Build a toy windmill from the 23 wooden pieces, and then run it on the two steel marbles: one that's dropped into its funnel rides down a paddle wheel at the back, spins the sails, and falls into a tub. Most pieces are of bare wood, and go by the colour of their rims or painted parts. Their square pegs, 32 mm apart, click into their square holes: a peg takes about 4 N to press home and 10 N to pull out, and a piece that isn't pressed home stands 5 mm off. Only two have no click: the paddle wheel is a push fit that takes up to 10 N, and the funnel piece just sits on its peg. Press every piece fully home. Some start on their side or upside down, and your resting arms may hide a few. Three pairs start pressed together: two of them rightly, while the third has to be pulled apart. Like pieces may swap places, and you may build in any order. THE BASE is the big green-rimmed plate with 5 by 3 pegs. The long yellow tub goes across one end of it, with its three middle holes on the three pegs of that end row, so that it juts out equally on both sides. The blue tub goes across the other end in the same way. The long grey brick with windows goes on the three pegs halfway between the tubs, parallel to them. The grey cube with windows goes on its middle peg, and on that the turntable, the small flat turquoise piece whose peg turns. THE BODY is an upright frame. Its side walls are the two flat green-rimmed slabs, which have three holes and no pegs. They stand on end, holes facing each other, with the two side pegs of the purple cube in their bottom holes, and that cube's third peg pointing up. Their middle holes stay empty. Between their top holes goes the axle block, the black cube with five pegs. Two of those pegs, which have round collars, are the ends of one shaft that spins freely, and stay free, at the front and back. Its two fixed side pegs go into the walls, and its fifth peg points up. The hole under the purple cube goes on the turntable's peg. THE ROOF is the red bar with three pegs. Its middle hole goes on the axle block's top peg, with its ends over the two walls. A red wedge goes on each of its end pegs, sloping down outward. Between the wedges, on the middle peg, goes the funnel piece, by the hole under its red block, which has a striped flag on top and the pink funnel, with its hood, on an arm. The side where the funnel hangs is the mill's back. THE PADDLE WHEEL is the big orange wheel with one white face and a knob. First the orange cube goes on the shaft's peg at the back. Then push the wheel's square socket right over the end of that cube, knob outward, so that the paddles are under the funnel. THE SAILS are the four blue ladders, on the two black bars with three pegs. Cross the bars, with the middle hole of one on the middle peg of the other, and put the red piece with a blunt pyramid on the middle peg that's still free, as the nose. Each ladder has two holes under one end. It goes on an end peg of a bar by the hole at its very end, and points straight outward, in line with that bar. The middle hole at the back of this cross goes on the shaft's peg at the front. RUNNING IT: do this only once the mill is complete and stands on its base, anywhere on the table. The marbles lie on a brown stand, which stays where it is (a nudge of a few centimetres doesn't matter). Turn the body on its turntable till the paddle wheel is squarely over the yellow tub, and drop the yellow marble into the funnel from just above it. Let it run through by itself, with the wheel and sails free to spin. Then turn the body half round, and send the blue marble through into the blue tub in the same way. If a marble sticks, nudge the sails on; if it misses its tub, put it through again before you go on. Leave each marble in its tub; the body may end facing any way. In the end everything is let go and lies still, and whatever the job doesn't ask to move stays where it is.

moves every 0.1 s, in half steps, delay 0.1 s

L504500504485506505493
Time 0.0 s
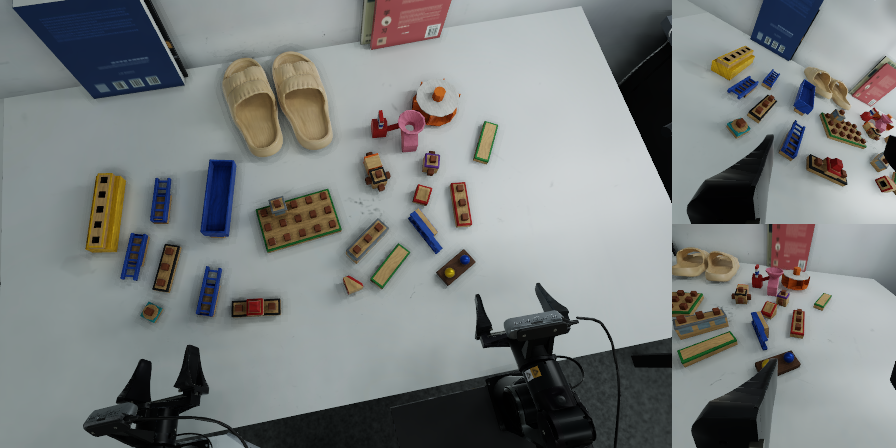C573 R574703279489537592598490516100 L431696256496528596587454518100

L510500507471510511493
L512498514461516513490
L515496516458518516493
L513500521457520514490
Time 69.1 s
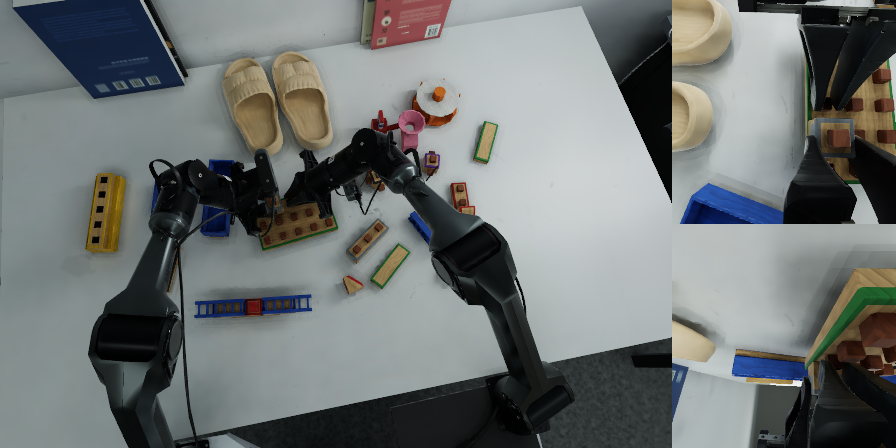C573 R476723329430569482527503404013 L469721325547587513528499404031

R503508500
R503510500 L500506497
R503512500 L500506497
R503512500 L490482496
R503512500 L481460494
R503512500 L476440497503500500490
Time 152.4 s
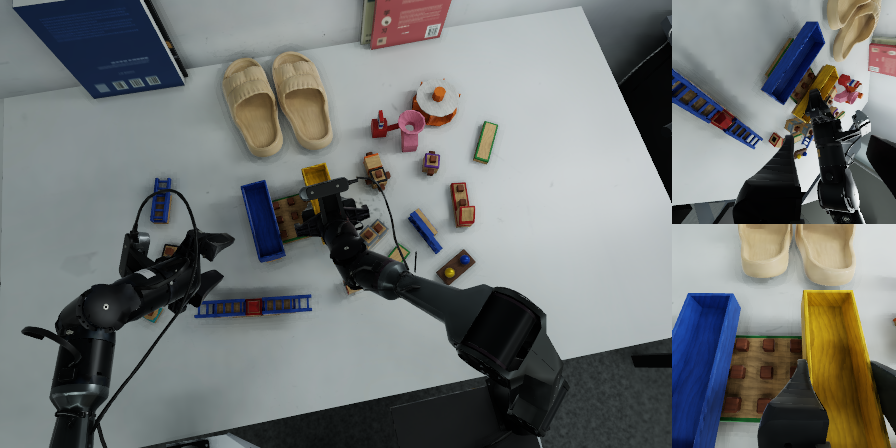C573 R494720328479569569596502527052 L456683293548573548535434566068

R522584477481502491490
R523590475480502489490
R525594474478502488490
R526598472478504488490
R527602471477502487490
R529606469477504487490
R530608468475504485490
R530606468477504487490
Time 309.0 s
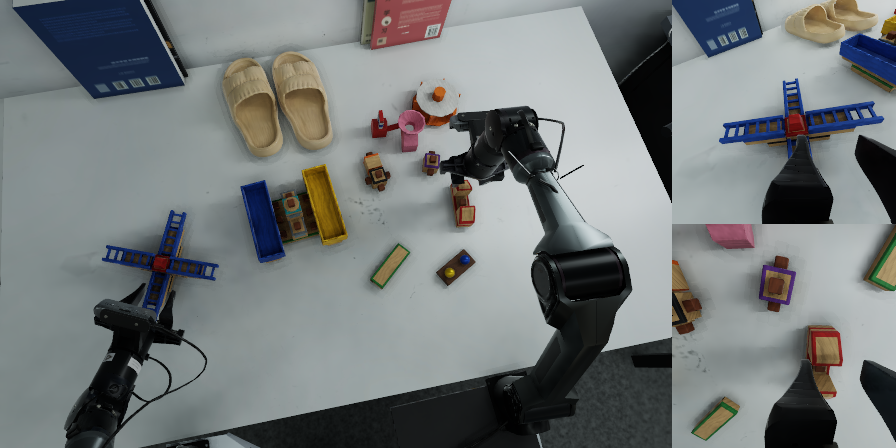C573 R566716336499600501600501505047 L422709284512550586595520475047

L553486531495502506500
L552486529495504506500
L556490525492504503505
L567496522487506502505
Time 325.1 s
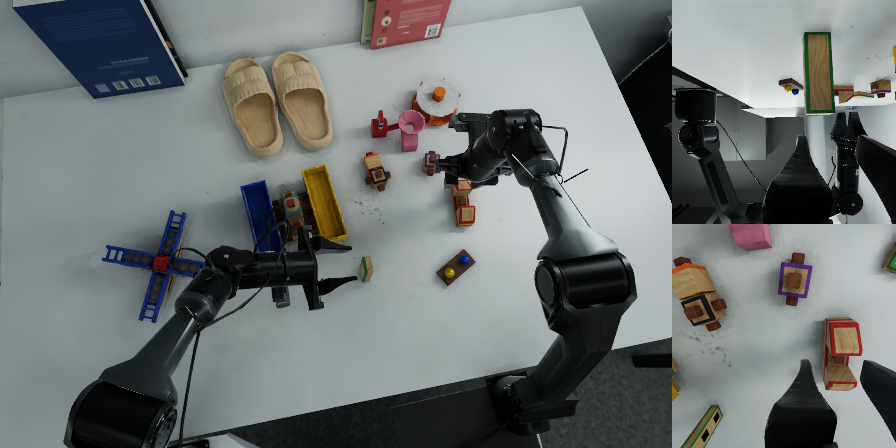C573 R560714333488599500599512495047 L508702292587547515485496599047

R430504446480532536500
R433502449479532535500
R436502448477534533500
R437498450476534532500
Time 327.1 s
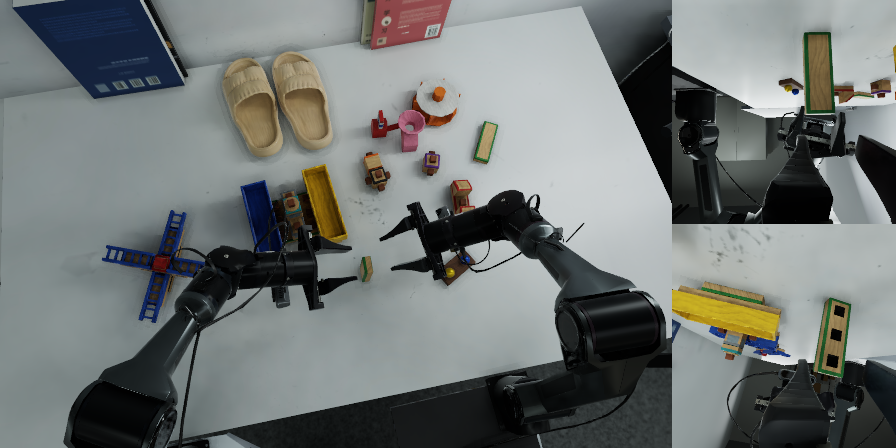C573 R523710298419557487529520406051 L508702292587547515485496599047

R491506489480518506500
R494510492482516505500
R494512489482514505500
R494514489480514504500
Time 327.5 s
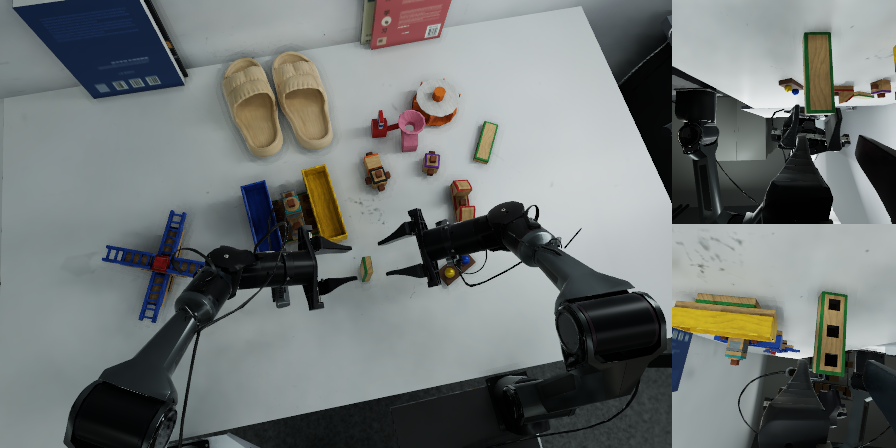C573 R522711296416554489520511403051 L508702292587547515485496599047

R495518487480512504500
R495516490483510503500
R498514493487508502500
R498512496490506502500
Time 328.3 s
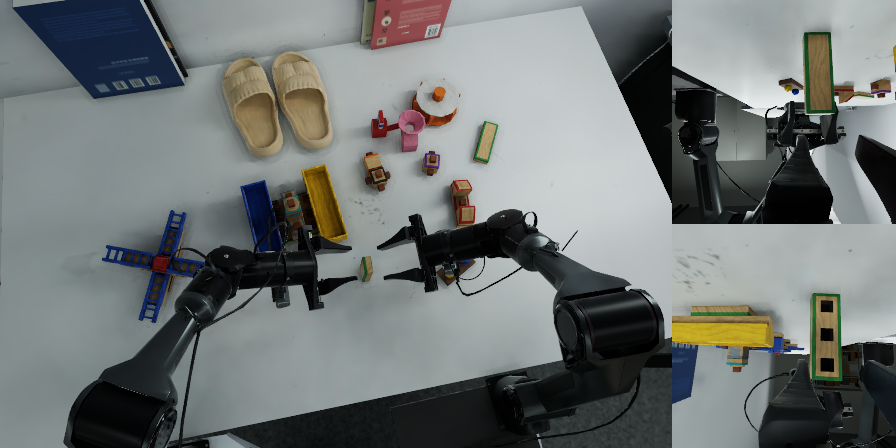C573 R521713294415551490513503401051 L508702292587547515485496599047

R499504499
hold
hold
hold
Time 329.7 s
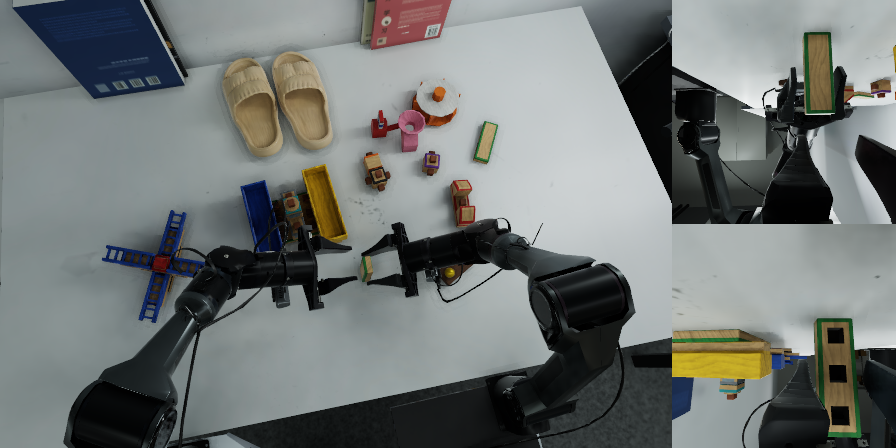C573 R514722293415551489512499401051 L508702292587547515485496599047

R501500499504498501466
R501500499501498501481
R500500497501498501487
R500500497501498501488
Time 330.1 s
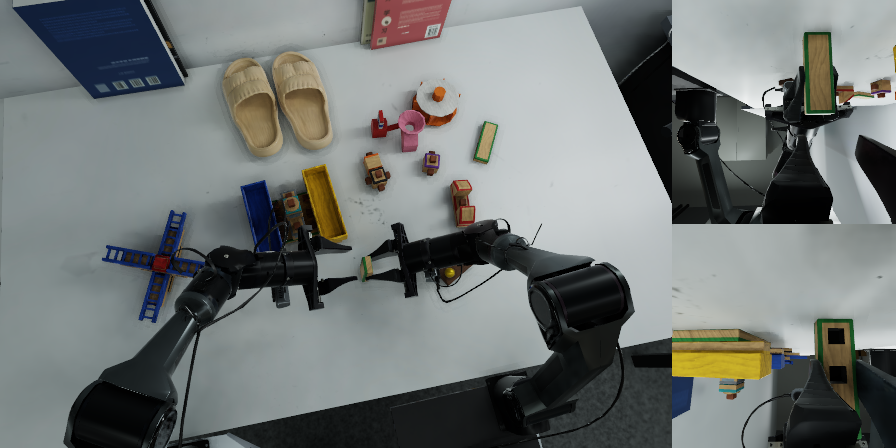C573 R514722293414551490512500401031 L508702292587547515485496599047

R501500499501498501488
R500482497
R500464497
R501448499
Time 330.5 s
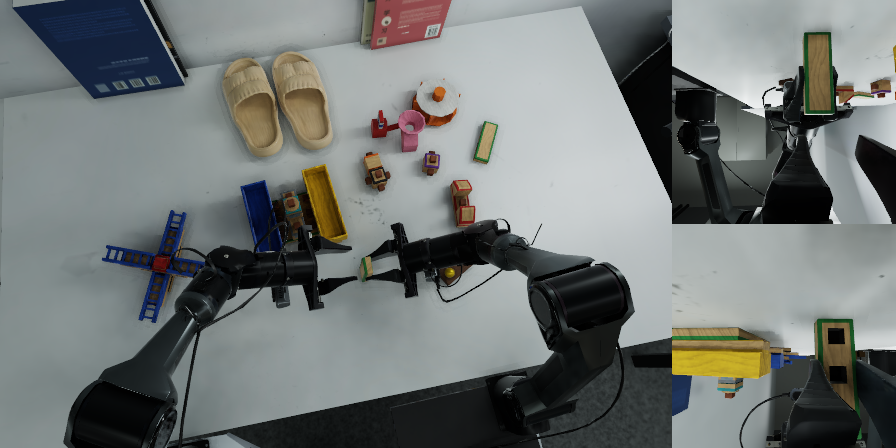C573 R514722293414551489513501401031 L508702292587547515485496599047

R503438500
R501452501
R502468504
R500482506
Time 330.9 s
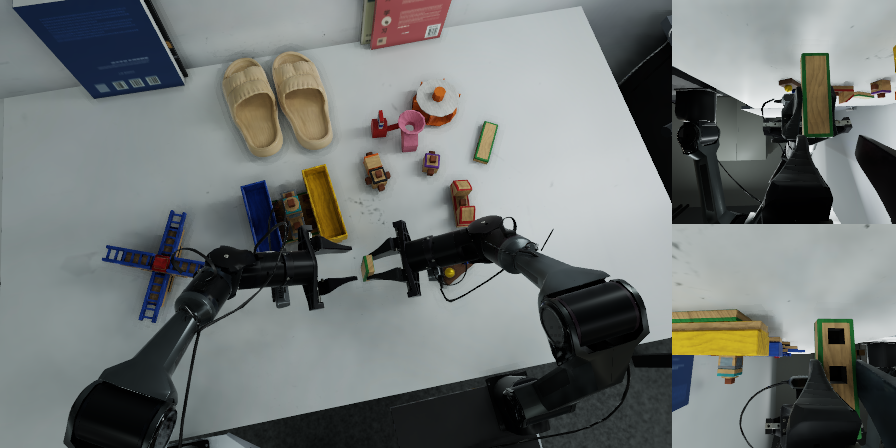C573 R514716292415551489513500401031 L508702292587547515485496599047

R500484506
R502484507
R500484506
R500486506
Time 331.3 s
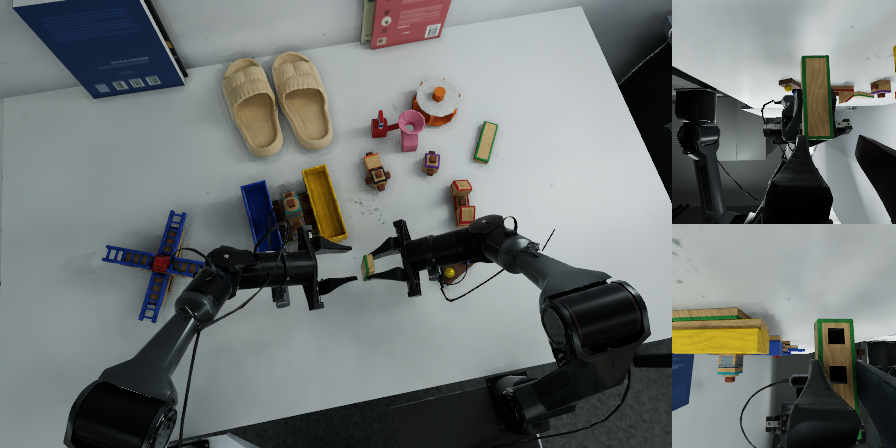C573 R514715293414551489513500401031 L508702292587547515485496599047

R500492503
R501496501
hold
hold
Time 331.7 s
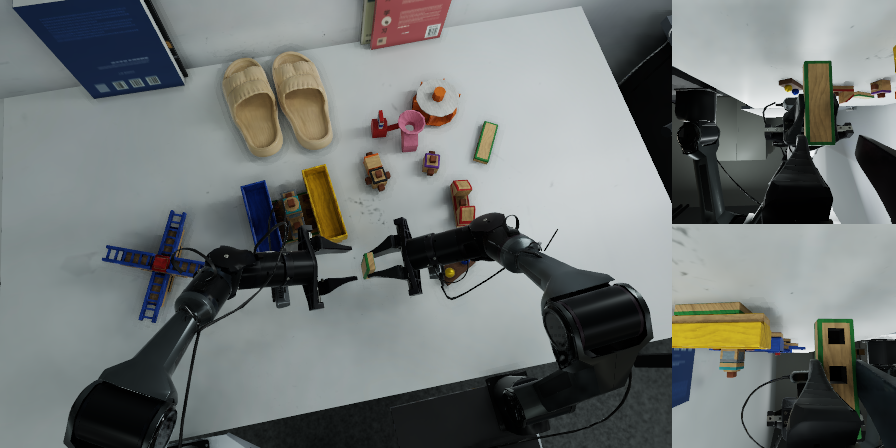C573 R514714293414550489513501401031 L508702292587547515485496599047

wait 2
R503498494510492490490 L483490503513504507500
R508494488516482480490 L468480505526508513500
R514496491523476472490 L455472507536510517500
R518504492524474468490 L447472510539508520500
R523510502526478464490 L445474509540508521500
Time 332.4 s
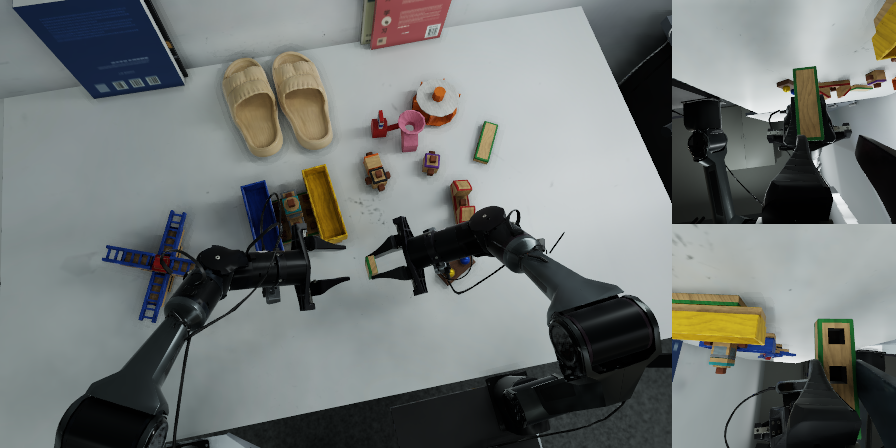C573 R516712292419557486521506402031 L505699292585550516490486598047

R526510508526480464490 L444478510539508523500
R530512517528482464490 L442480512539506526500
R531514523528482464490 L441480511539506526500
R534514531530484462490 L438478511539506528500
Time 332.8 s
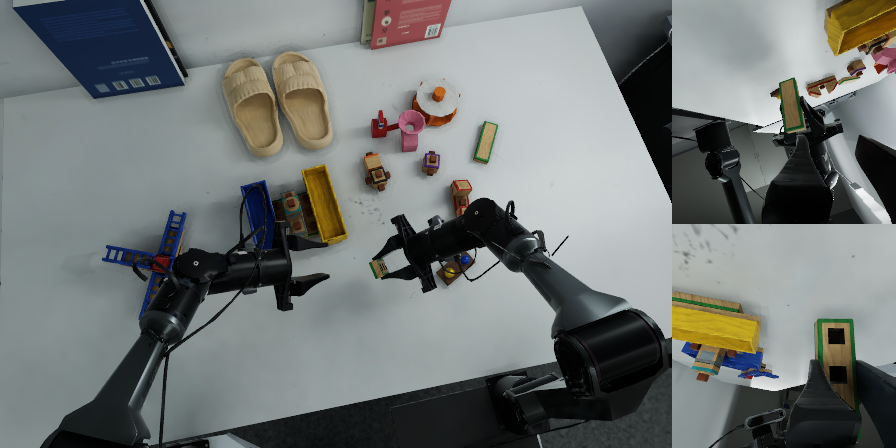C573 R521713292435575485538514409031 L496693293580555523500462592047

R535514536530486462490 L438478511539506528500
R538512541530488462490 L457488511526502519500
R537512545533488462490 L475496509515500511500
R539512550533488462490 L489502509506498505500
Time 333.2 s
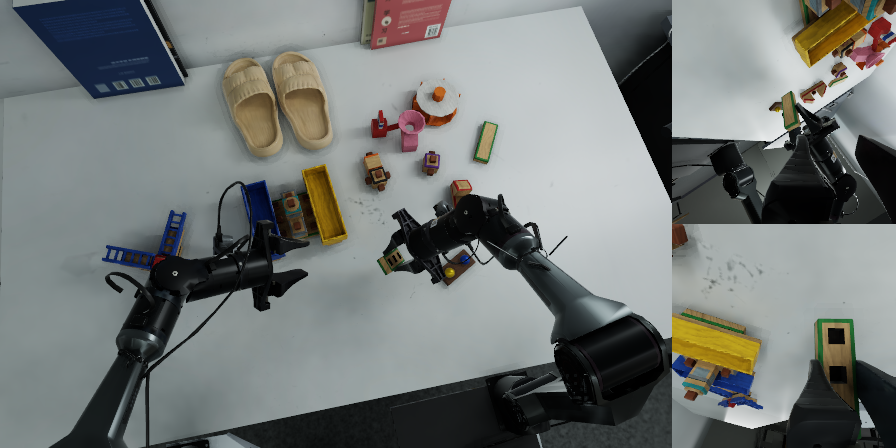C573 R526714296452587490548517414031 L488689293575559530508447584047

R537512554534488463490 L492502509504496504500
R536510558534488463490 L492502509
R535510560533488465490 L495502509
R533510558533488465490 L496502507
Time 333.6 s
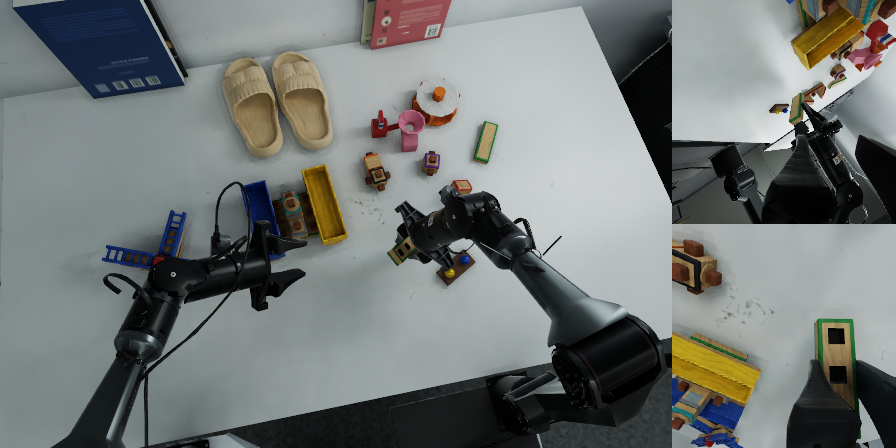C573 R533716303472596501559519421031 L487690293574560531509446584047

R530514558531486464490 L496500504
R528516558531484464490
R523516560530482465490
R519518559530480465490
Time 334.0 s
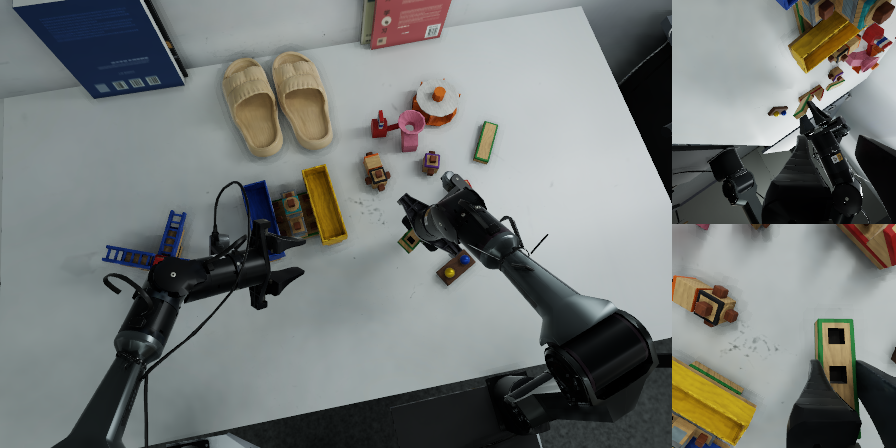C573 R541717312494598517569516430031 L487690294573560532509445583047

R515518558529478466490
R508522554527474468490
R502524551527472468490
R495530547524470471490
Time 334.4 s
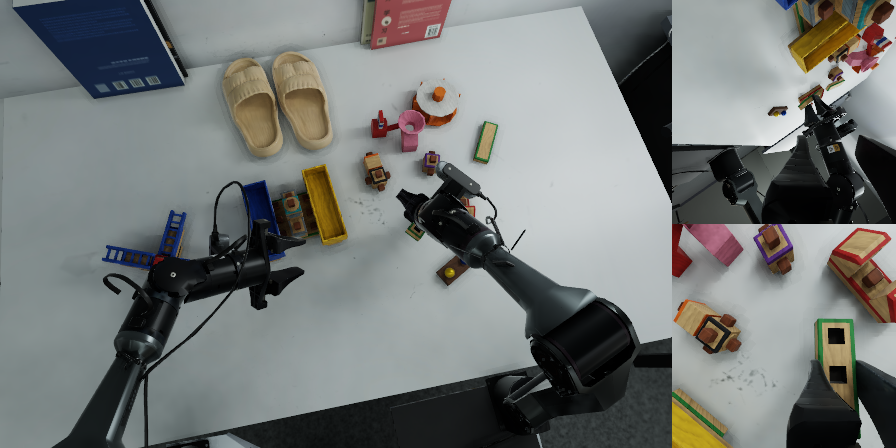C573 R545720320511594532579511440031 L486690294573560532509445583047

R490536540519472474490
R489534523511478483490
R489536512507482487490
R486536506505484491490
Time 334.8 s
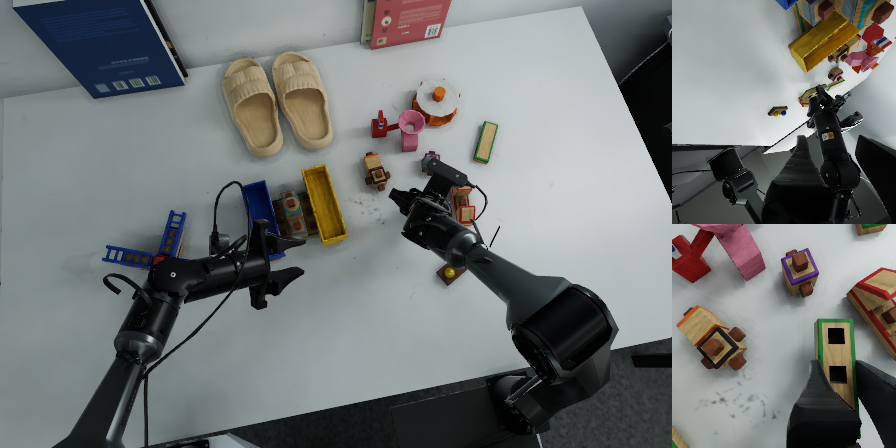C573 R545723326519588542586506449031 L486690294573560532509445583047

R486536503504484493490
R487534502501486493490
R487526499498488496490
R487528496499492499490
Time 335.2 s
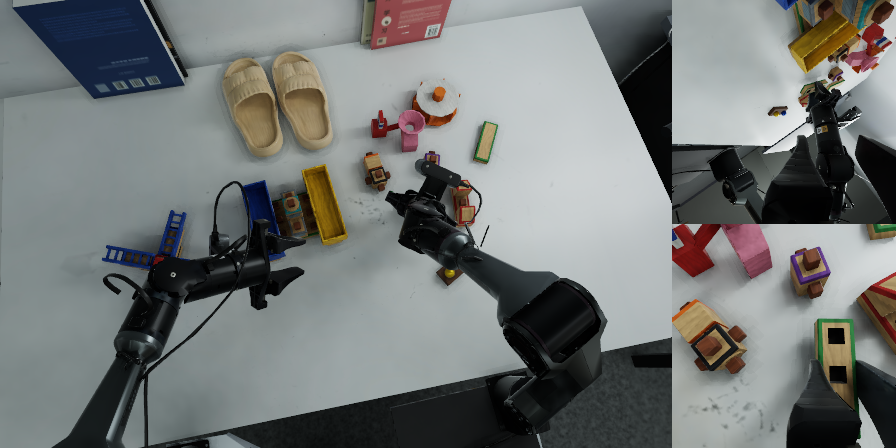C573 R545726328521586547589503455031 L486690294573560532509445583047

R488530495497492500490
R488532495497492500490
R490532493497492500490
R490526493497494500490
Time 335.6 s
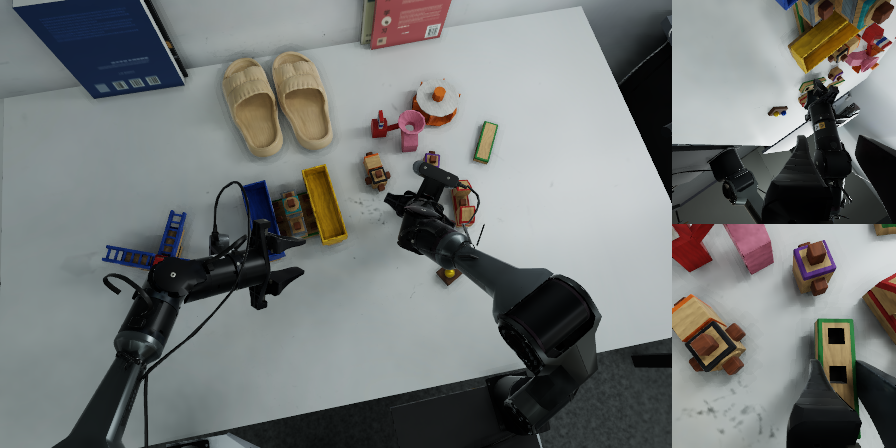C573 R545728329521586547589503455031 L486690294573560532509445583047

R491520492497494500490
R491516492497494500490
R491516492497494500490
R491516492497494500490
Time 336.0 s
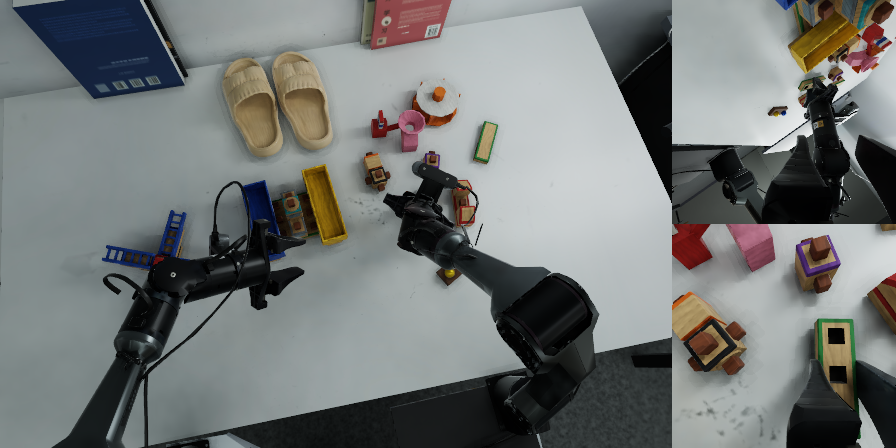C573 R544729329520586547589503455031 L486690294573560532509445583047

R491516492497494500490
R493514493499494499490
R494508495
R497504497
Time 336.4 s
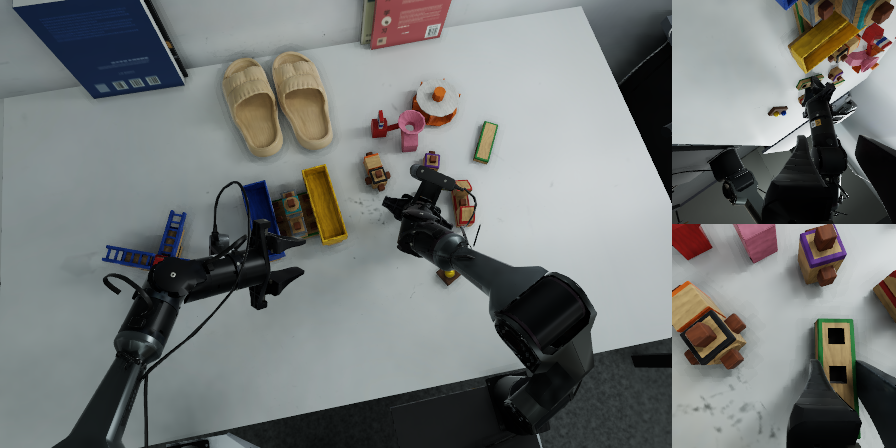C573 R544731328520586547590503457031 L486690294573560532509445583047

R499504499
R500504497
R500504497
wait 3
R501502499497500500518
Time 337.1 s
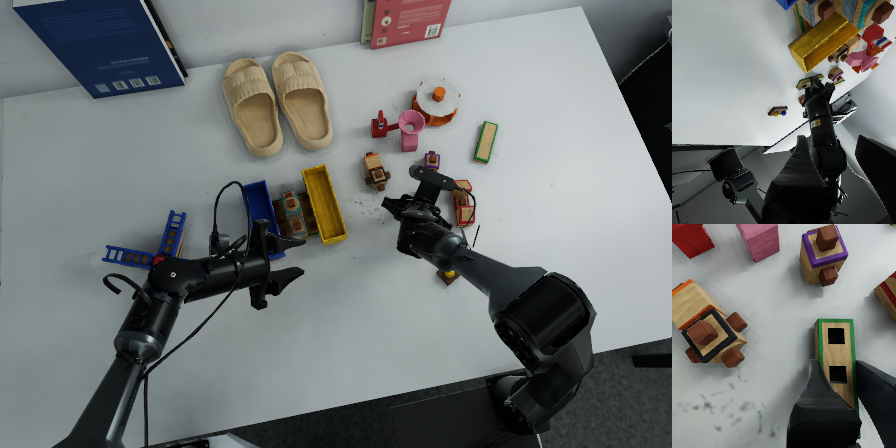C573 R544731328520586548591503458031 L486690294573560532509445583047

R501502499497500500518
R501502499499500499511
R500496503
R500494503
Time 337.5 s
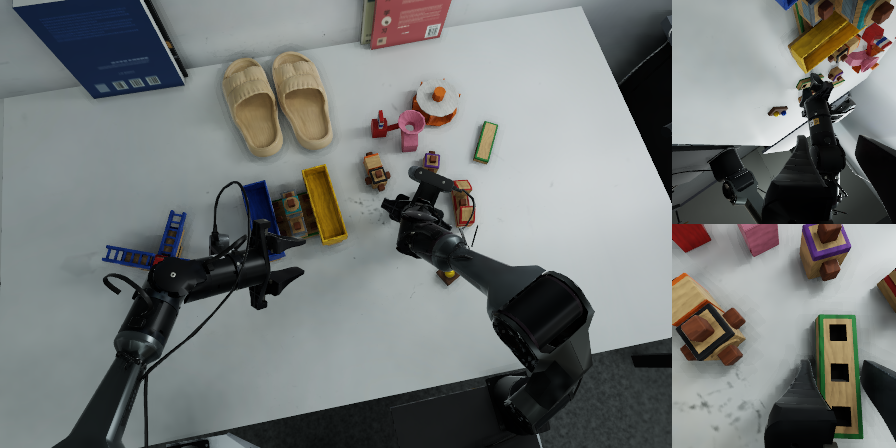C573 R543732327519586547591502458047 L486690294573560532509445583047

R500494503
R495450490
R489406476503500500500
R491416481
R494446492
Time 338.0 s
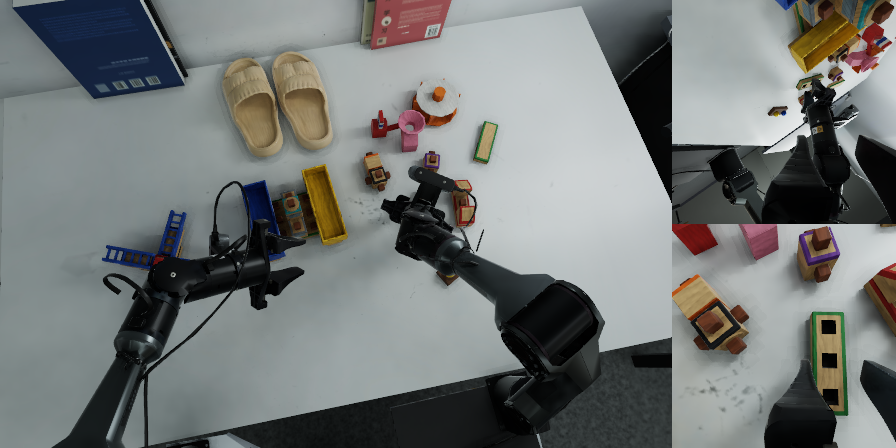C573 R543727325520587546591501458047 L486690294573560532509445583047

R497478500
R500486503
R499486504
R499488504
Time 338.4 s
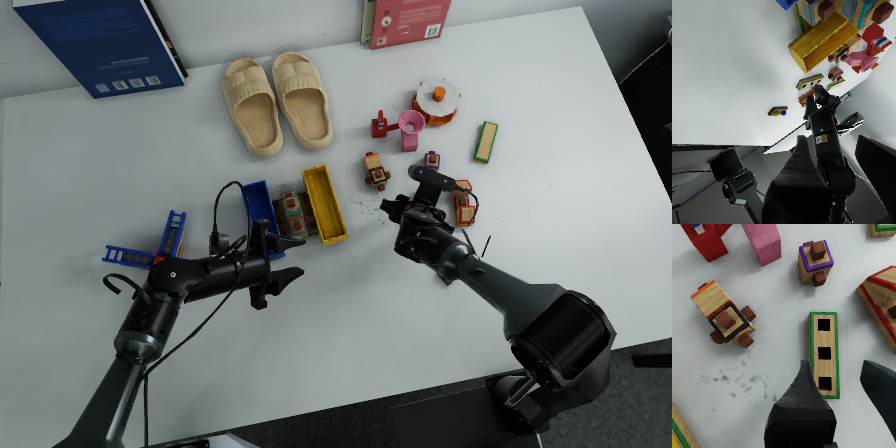C573 R542722324520586547591501459047 L486690294573560532509445583047

R499492504
R500496503
hold
hold
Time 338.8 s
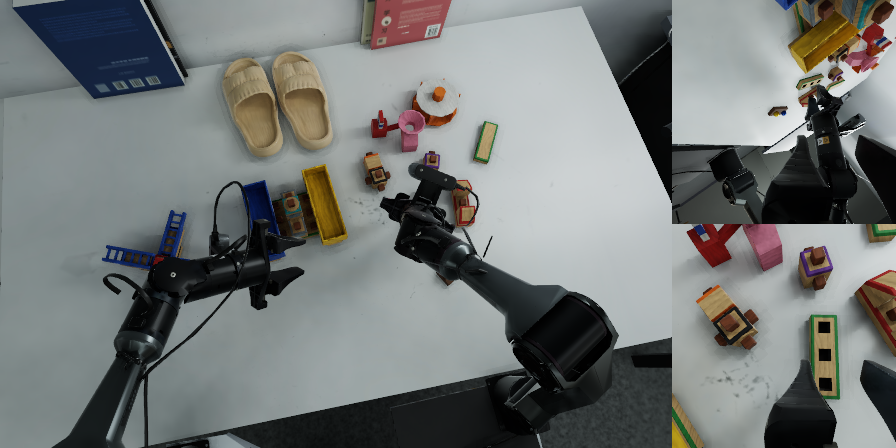C573 R542721324519586547591502459047 L486690294573560532509445583047

hold
R508500529496490502500
R516504556493478502500
R525502576494470500506
R524508574497470500506
R519508562499474501500
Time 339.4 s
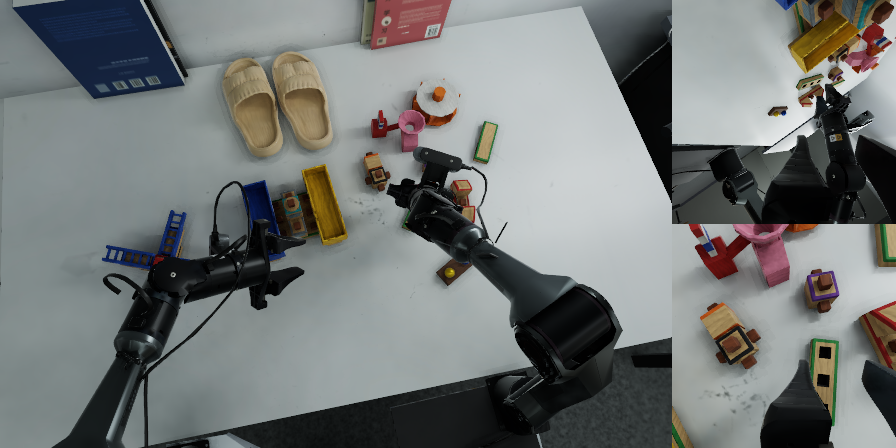C573 R545719333515587547595501468051 L486690294573560532509445583047

R516506550500480500500
R516504542501484501500
R513504536503486500500
R510506531503488500500
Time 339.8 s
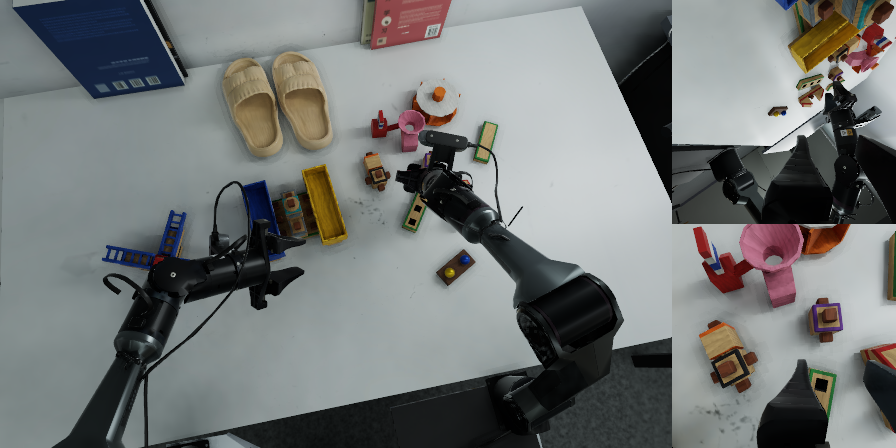C573 R548719340510587548598501478052 L486690294573560532509445583047

R508506527503490500500
R506506522501492501500
R506506522503494503500
R506506522503494503500
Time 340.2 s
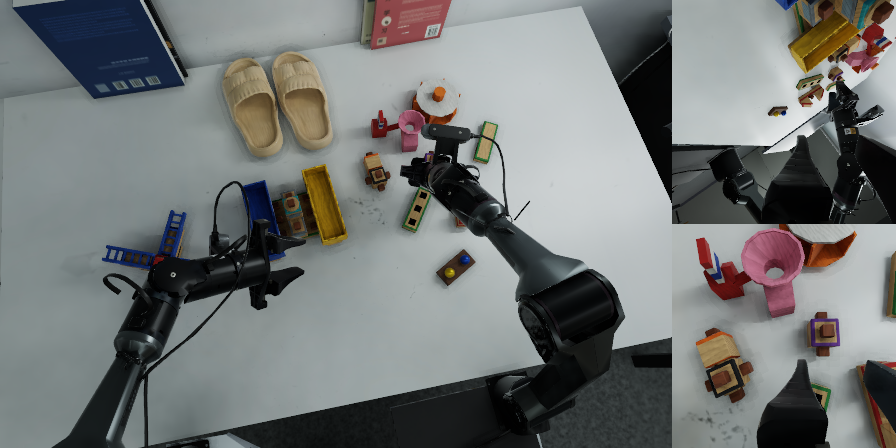C573 R550719344508587549599501484052 L486690294573560532509445583047

R506506522503494503500
R505506518
R500508511
R499508507
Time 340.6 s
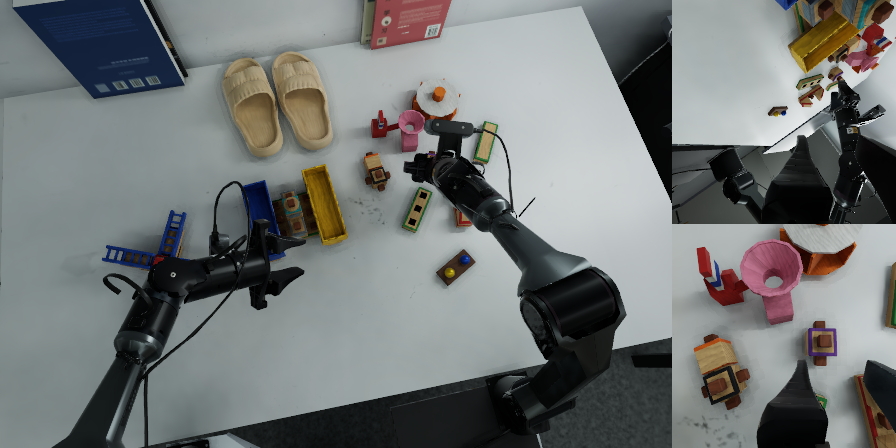C573 R551718346506586550599501486052 L486690294573560532509445583047

R499508507
R499510507
R499510507
R499508504
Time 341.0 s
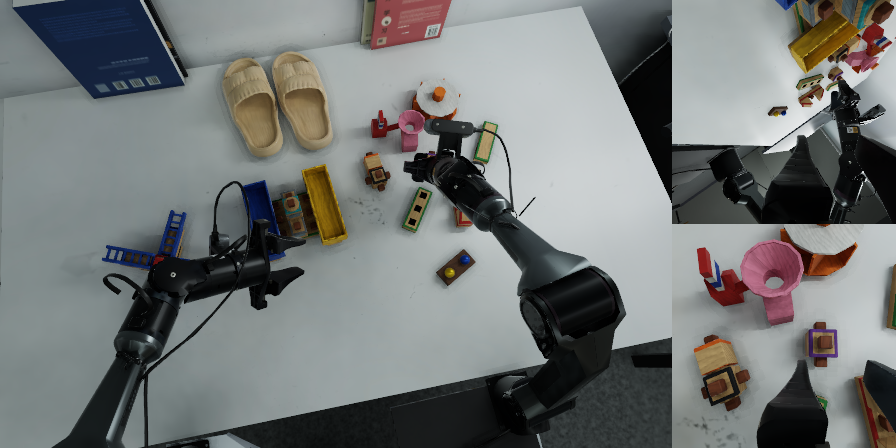C573 R551719346506586550599501487052 L486690294573560532509445583047

R500504503
hold
hold
hold
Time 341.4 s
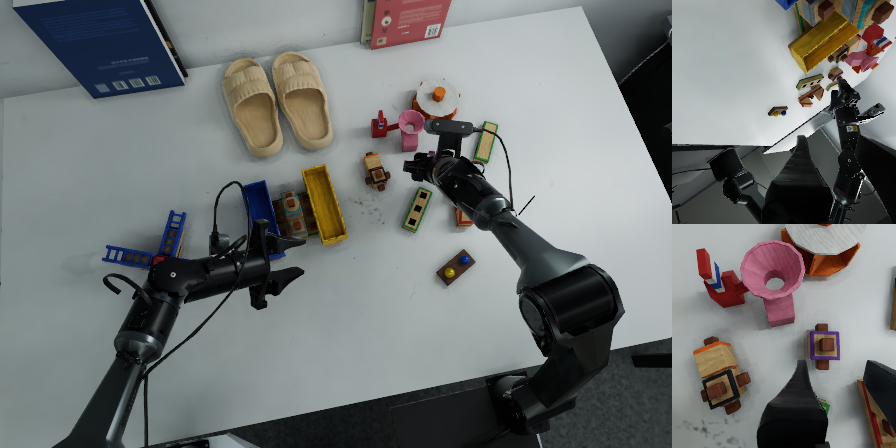C573 R551719347505586551599502487052 L486690294573560532509445583047

hold
R499520507
R500540514
R502546518
R505542518
R503532517
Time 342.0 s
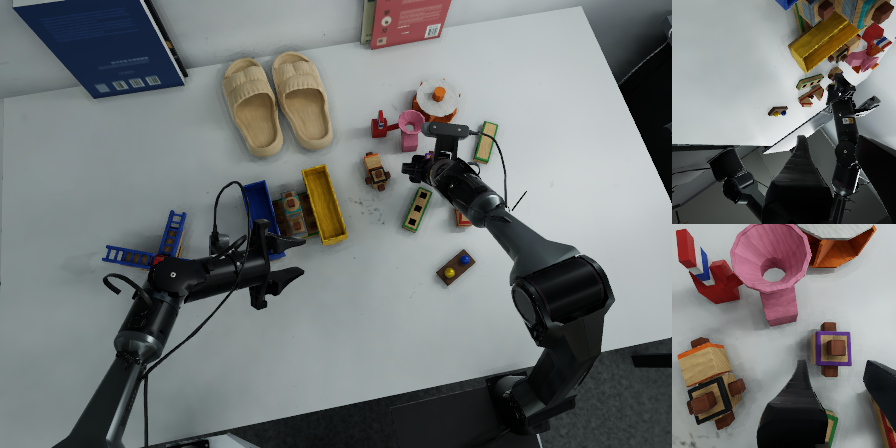C573 R551725348505587550599502487052 L486690294573560532509445583047

R502526515
R500512511
R502502507
R500496506501500499465
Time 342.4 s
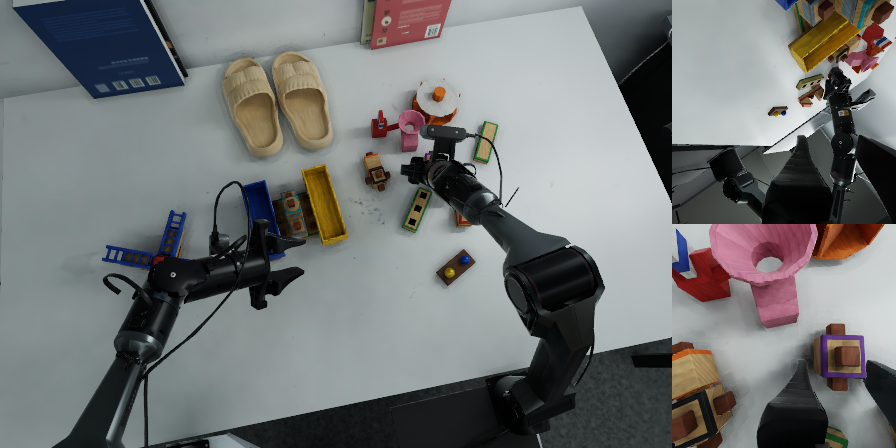C573 R551731350505587549599502487052 L486690294573560532509445583047

R502496504501500499465
R502496504501500499479
R501498501501500499488
R501498501501500499488
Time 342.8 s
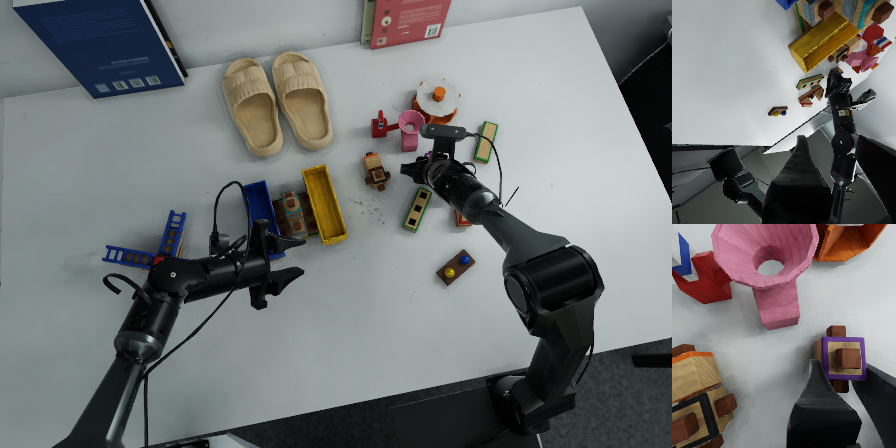C573 R551730350505587550599502487031 L486690294573560532509445583047

R501498501501500499488
R501480499
R501462499
R501448499
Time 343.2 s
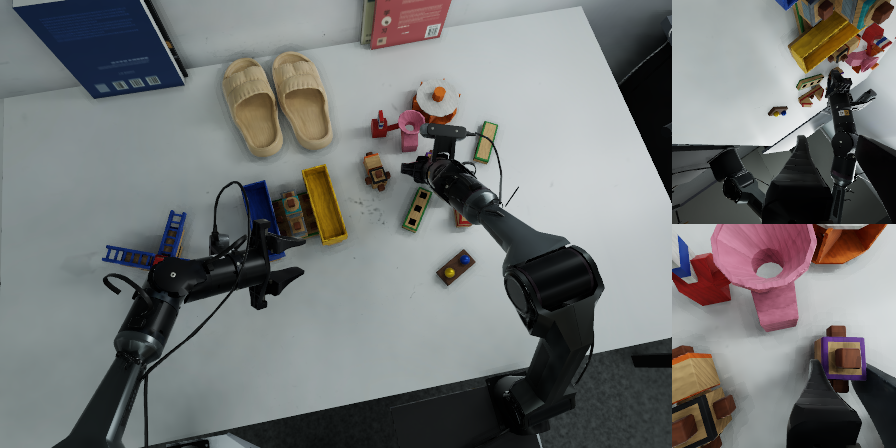C573 R552730351505586550599501487031 L486690294573560532509445583047

R500438497
R500454497
R501474496
R501488496
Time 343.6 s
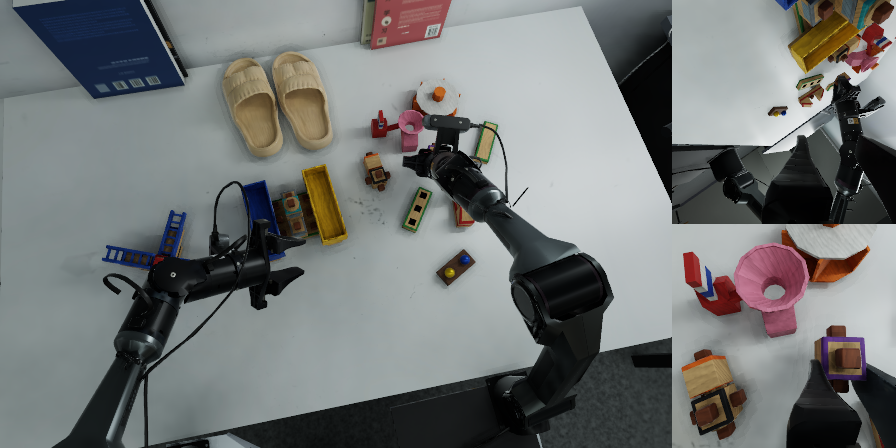C573 R552723351505586551599502487031 L486690294573560532509445583047

R501492496
R501492496
R501492496
R500492497
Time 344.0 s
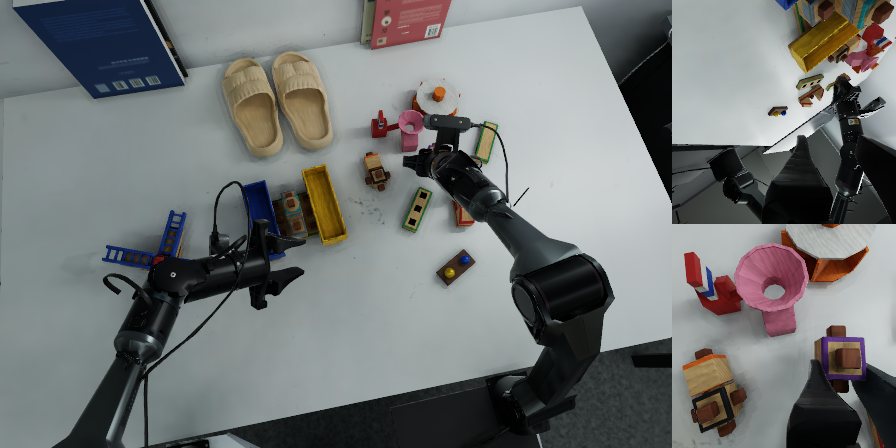C573 R552722351505586550599501487031 L486690294573560532509445583047

R500496497
hold
hold
hold
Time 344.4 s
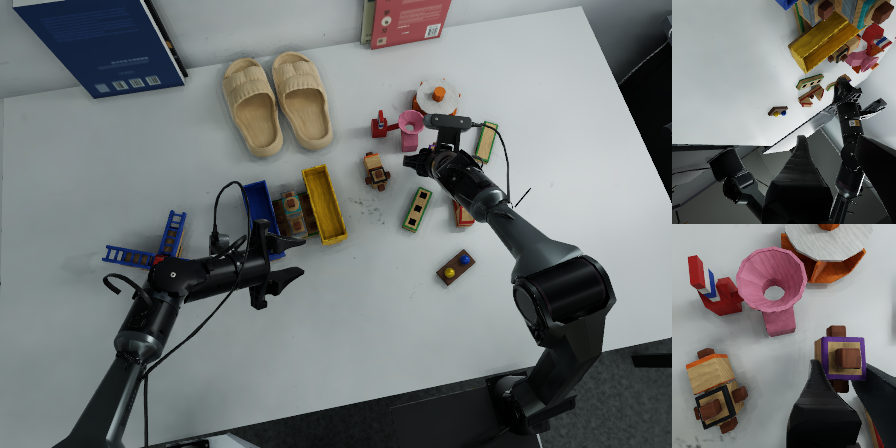C573 R552721351505586550599502487031 L486690294573560532509445583047

hold
R497498494500488489490
R494494489499476477490
R494492486499466469490
R492492485497460465490
R495496485497460462490
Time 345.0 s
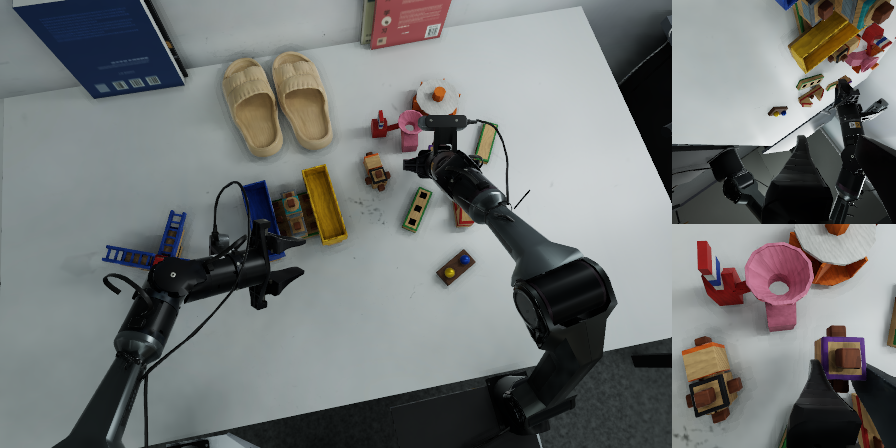C573 R552720350508586551600494495031 L486690294573560532509445583047

R497498483497460462490
R499498483497462462490
R499496483497460462490
R498496485497462462490
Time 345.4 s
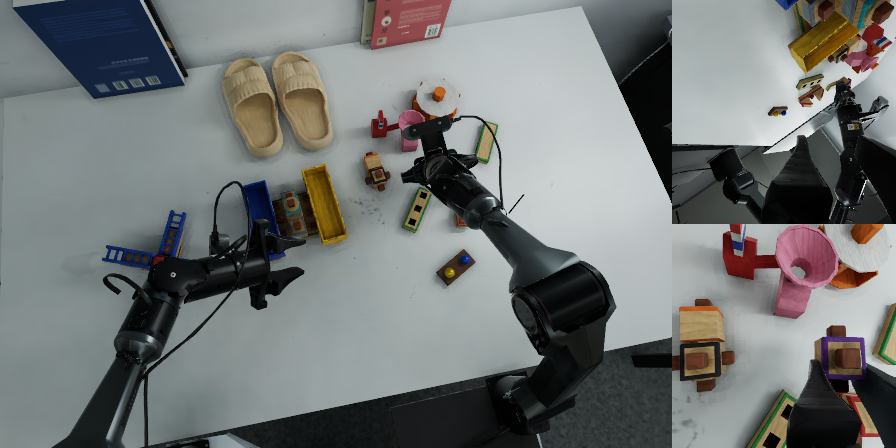C573 R551718347513584552595474519031 L486690294573560532509445583047

R500496486496462461490
R500496486496462461490
R500496486496462461490
R501496484496462461490
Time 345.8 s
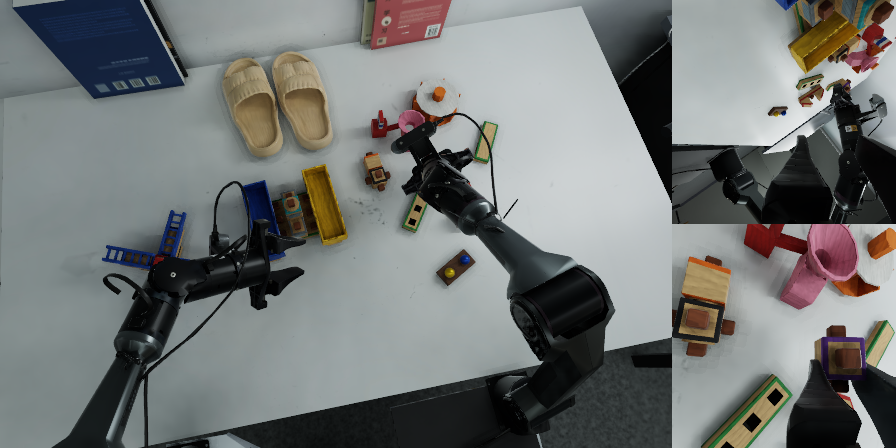C573 R551717346518582554582457538031 L486690294573560532509445583047

R501496484496462461490
R501498487494462459490
R501498487494462459490
R501498487494464459490
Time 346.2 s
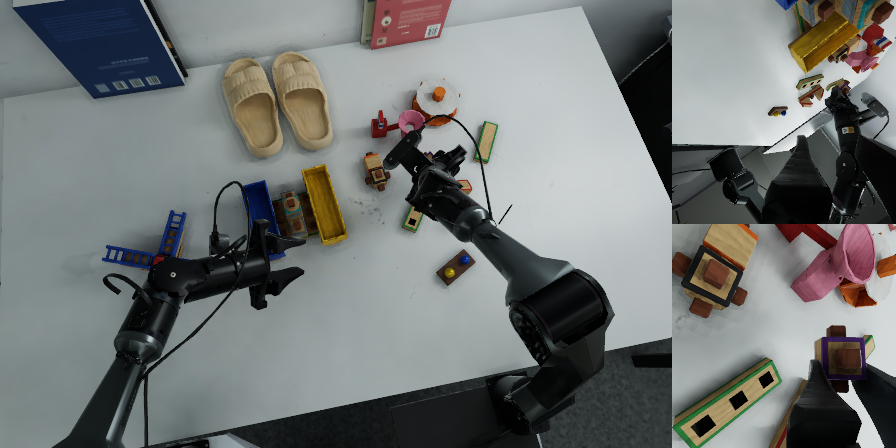C573 R551716344522580556562444555031 L486690294573560532509445583047

R502498486494464459490
R501496487494464459490
R502496489494464459490
R502498489494464459490
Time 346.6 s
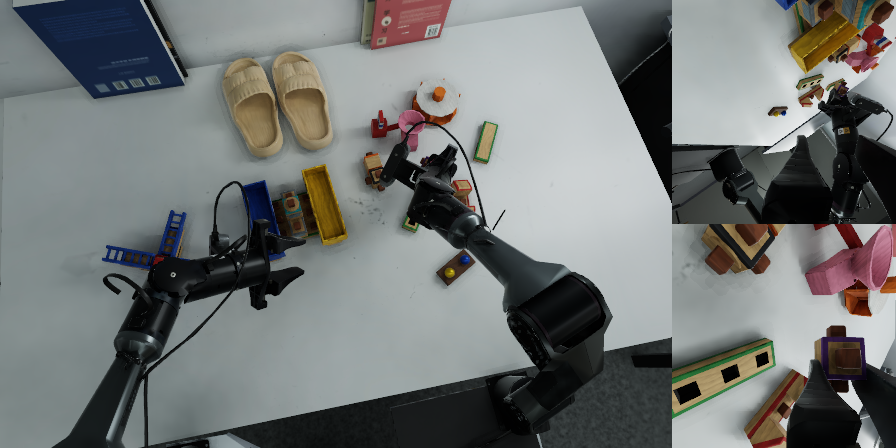C573 R551715342527577558538436567031 L486690294573560532509445583047

R502498489493466458490
R500498489493466458490
R500498489493466458490
R500500489492466459490
